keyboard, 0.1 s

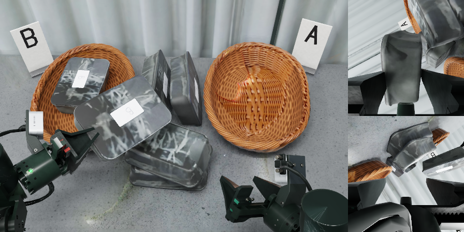R 104 567 314, -50 31 81, -79 -54 -29, 83. L -162 520 388, 73 7 68, -36 89 29, 49. Camera 699, -2 77 64, 100 3 0

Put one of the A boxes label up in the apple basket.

R> a8 f4 s1 i1 l2 L> a5 w8 k1 q2 l1 x43
